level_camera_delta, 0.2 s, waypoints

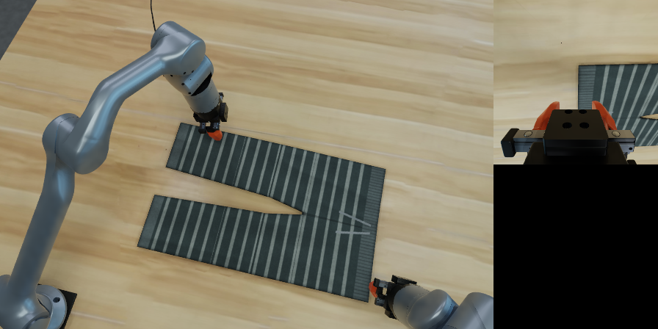R 266 829 93, 2 96 29, -97 -5 23, 44. L -66 876 466, 16 99 4, 8 -6 100, 45. Camera 918, 0 92 39, 100 0 0

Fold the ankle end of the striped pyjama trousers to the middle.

R500500500500500500501 L478500498496510502501
